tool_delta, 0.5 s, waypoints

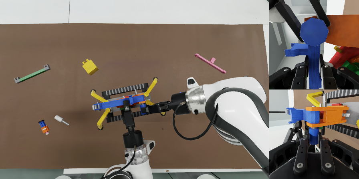R 45 543 -17, -84 52 -17, 51 86 11, 22. L -30 547 7, -20 -1 98, -1 100 0, 21. Camera 748, 0 99 11, 100 0 0

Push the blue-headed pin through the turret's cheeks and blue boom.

R513499498502501500478 L500500500500500500480
